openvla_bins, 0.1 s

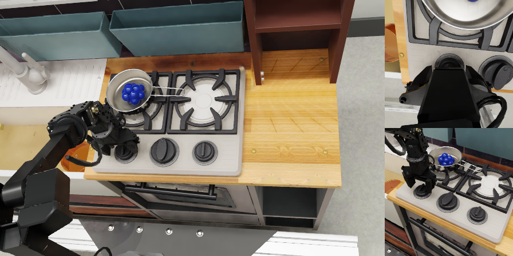R -144 37 789, 21 38 90, 98 -9 -19, 50. Camera 717, -22 -39 -89

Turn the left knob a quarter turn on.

129 129 128 131 127 128 213
